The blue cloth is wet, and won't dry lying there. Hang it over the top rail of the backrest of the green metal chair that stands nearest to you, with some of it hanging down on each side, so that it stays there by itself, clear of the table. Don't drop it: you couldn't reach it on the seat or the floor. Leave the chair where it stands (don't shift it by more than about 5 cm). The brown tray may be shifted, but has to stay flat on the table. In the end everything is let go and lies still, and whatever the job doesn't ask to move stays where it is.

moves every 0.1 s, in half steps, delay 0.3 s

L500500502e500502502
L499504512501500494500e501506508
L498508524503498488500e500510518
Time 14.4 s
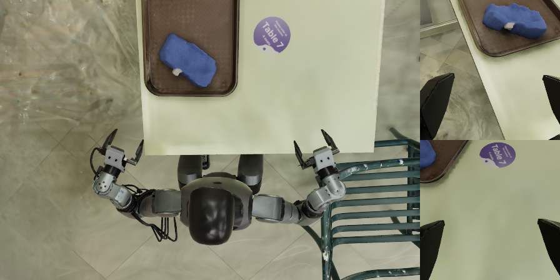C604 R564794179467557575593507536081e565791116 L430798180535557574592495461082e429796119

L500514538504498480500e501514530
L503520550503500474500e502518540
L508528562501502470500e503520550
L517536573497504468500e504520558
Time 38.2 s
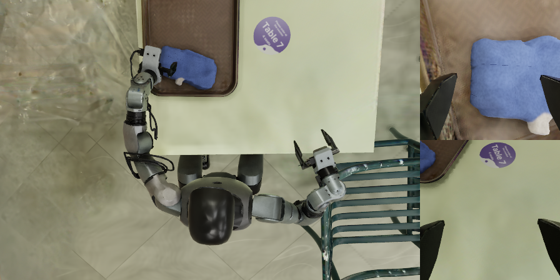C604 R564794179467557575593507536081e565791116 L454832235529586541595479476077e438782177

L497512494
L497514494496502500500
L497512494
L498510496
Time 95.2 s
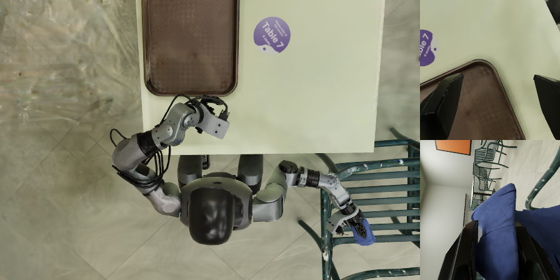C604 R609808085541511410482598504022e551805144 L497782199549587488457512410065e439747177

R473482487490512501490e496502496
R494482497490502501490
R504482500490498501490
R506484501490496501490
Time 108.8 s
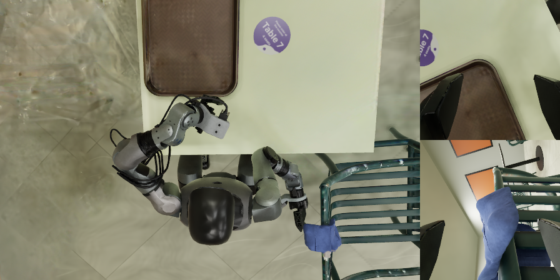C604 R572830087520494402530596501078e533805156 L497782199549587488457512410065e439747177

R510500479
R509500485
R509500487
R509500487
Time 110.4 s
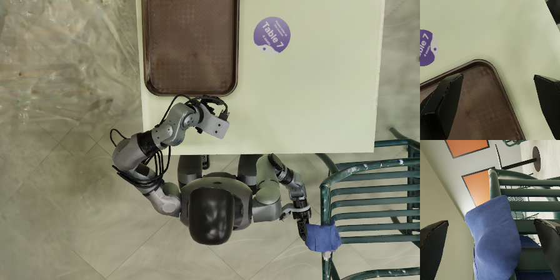C604 R575830078520496402529596502075e537807149 L497782199549587488457512410065e439747177

R504496496500500498460
R504496496500500498460
R504496496500500498472
R504498498500500498483
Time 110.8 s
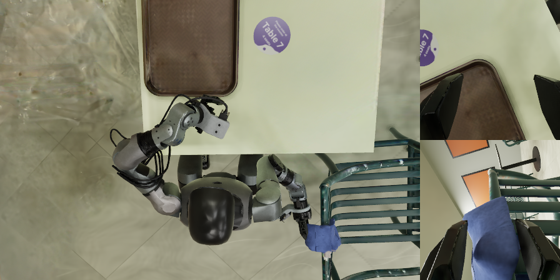C604 R575831078520496402529596502035e537808149 L497782199549587488457512410065e439747177

R502498498500500498484
R502500498500500498484
R498502500
R494502501
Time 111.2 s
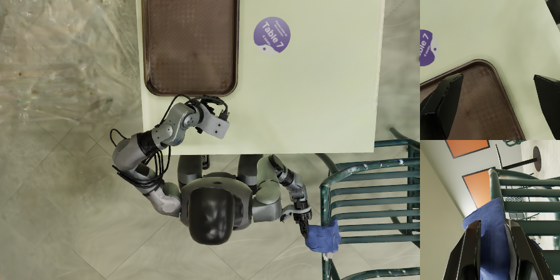C604 R575830077520496402530596502017e537808149 L497782199549587488457512410065e439747177

R492502499
R488502499
R488502499
R490502499
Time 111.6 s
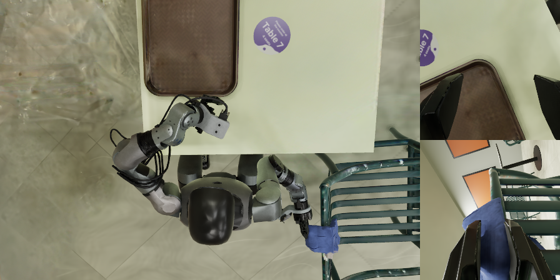C604 R575830077520496402530595502017e537808148 L497782199549587488457512410065e439747177

R492502501
R494502501
R494502501
R494502501
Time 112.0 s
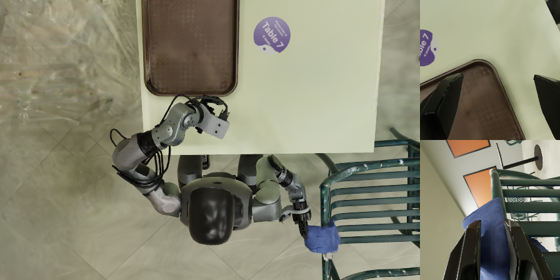C604 R575830077520495402531595502017e537808148 L497782199549587488457512410065e439747177

R494502501
hold
hold
hold
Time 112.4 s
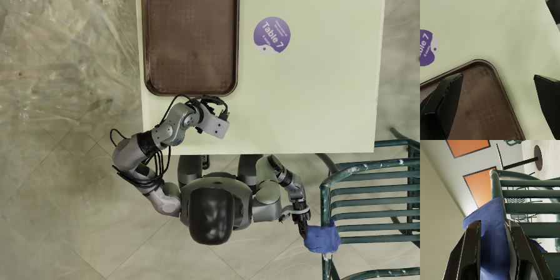C604 R574830077520496402530595502017e536808148 L497782199549587488457512410065e439747177

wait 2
R498502500
R498504500
R496508500
R496512500
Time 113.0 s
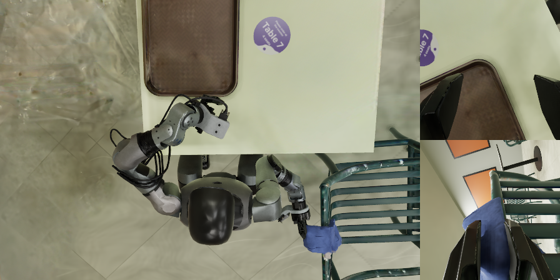C604 R574830077520495402530595502017e536808149 L497782199549587488457512410065e439747177

R496510500
R496510498
R496510498
R496510496
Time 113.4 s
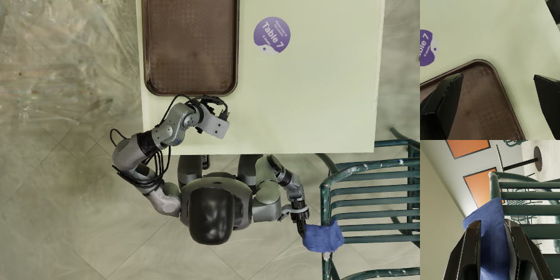C604 R573832077520496402530595502017e536808148 L497782199549587488457512410065e439747177

R496508496
R496506498
R498504498
hold
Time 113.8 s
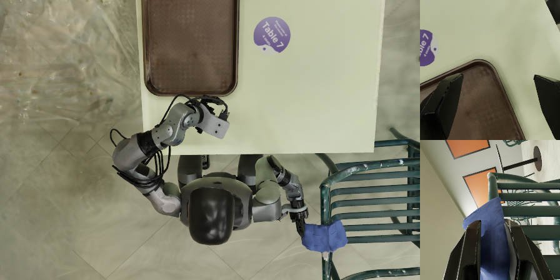C604 R572833077520496402531595502017e536808148 L497782199549587488457512410065e439747177

hold
hold
hold
hold
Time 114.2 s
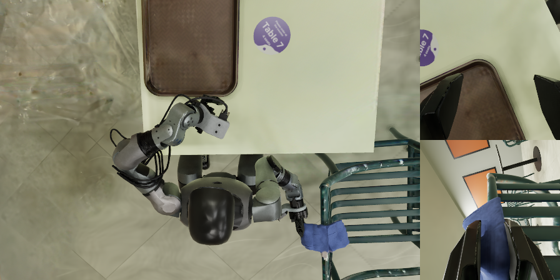C604 R572833077520496402530595502017e536808148 L497782199549587488457512410065e439747177

hold
hold
hold
R502494500
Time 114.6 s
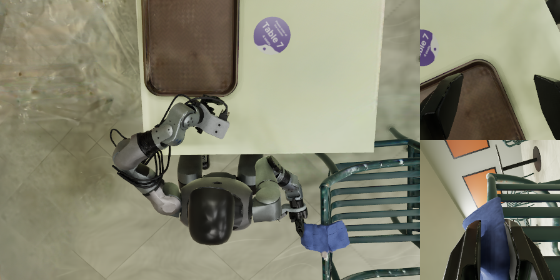C604 R572833077520496402530595502017e536808148 L497782199549587488457512410065e439747177

R504490500
R504490500500500500540
R504494502500498500540
R506498503500498500540
R505498506500498500536
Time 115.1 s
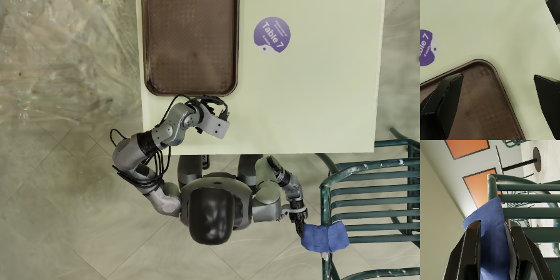C604 R572833076519496402530595502025e536808148 L497782199549587488457512410065e439747177

R505498506500498500522
R504498504500498500509
R504498502
hold
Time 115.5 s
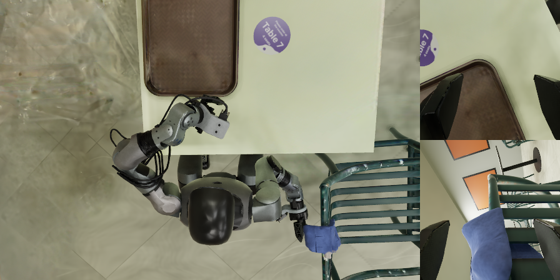C604 R572832076519496402531595502080e536808148 L497782199549587488457512410065e439747177

hold
R498512500
R496524500
R496524500
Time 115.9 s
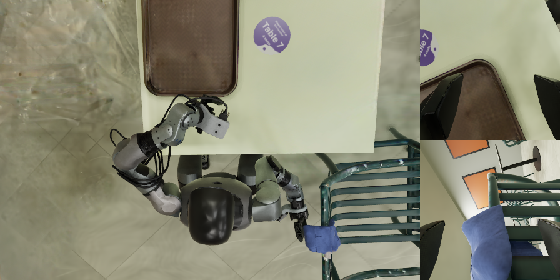C604 R573832077520496402530595502081e536808148 L497782199549587488457512410065e439747177

R495514511
R492506521
R491502527
R489502529
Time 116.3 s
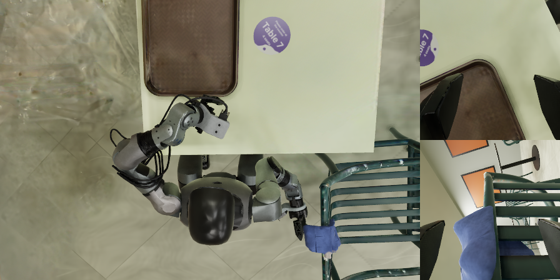C604 R572835078521496402530595502081e536808148 L497782199549587488457512410065e439747177

R487502527
R487502527
R490500517
R488498517
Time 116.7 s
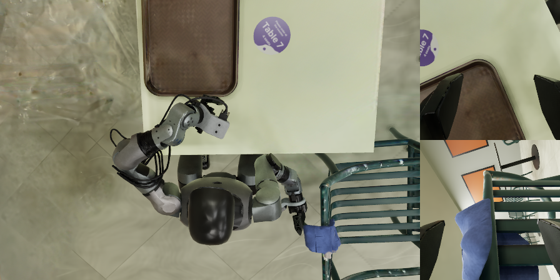C604 R572836083521496402530595503081e535807150 L497782199549587488457512410065e439747177

R484496520
R480496526
R480494526
R480494526
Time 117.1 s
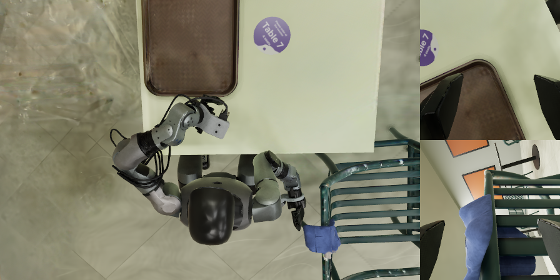C604 R570836087521496402530595503081e534807153 L497782199549587488457512410065e439747177

R480494524
R473454533
R466414541
R474424525
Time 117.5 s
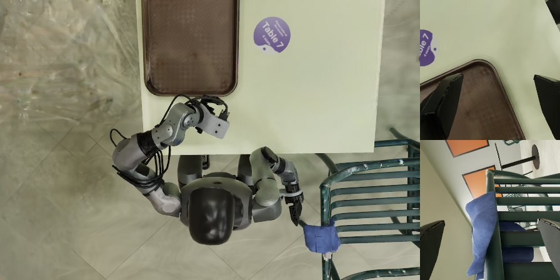C604 R568835092521496402530595502081e530804157 L497782199549587488457512410065e439747177

R486456499494504501500
R495490494
hold
hold
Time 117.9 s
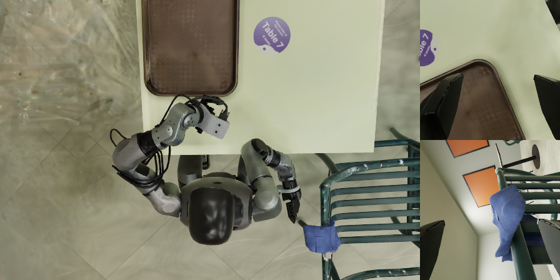C604 R564824098520496402531595502081e524799164 L497782199549587488457512410065e439747177

hold
hold
hold
hold
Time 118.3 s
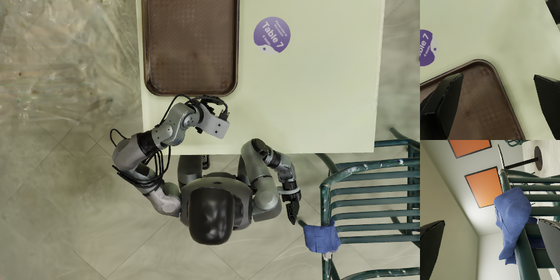C604 R563823098520495402530595502081e524799164 L497782199549587488457512410065e439747177

hold
hold
hold
hold
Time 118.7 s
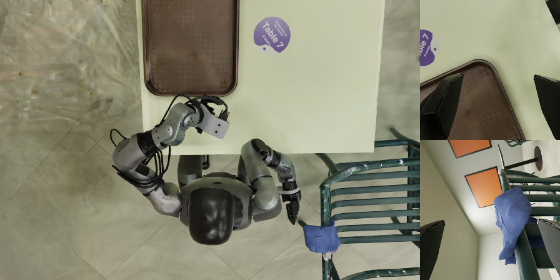C604 R563823098520495402530595502081e524799164 L497782199549587488457512410065e439747177

hold
hold
hold
hold
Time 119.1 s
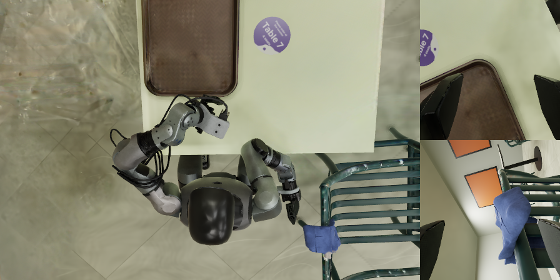C604 R563824098520496402530595502081e524799164 L497782199549587488457512410065e439747177

done
